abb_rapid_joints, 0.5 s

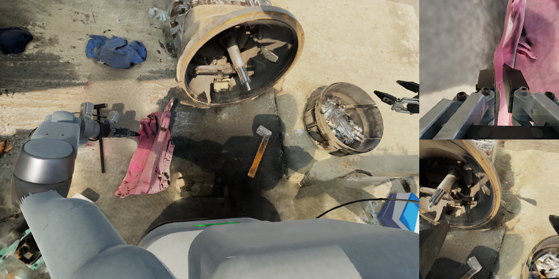R joints -133 28 103 113 64 -35 -33, 419 -456 549, 75 30 -59, 37 -93 0, 101. L joints 21 -55 79 -22 -97 24 63, 404 280 40, 7 -72 -69, -14 -69 71, 9. Camera 150 196 1028, 22 -23 -95, -6 -97 22
T_ROB_R: MoveAbsJ [-133.0,28.4,103.0,113.0,64.2,-35.1,-32.9], vmax, fine, tool0;
T_ROB_R: g_MoveTo 101.4;
T_ROB_L: MoveAbsJ [20.8,-54.8,78.7,-21.8,-96.6,23.9,62.6], vmax, fine, tool0;
T_ROB_L: g_MoveTo 8.8;

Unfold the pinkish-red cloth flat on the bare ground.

T_ROB_L: MoveAbsJ [20.7,-54.7,78.8,-21.6,-96.6,23.9,62.4], vmax, fine, tool0;
T_ROB_L: g_MoveTo 0.0;
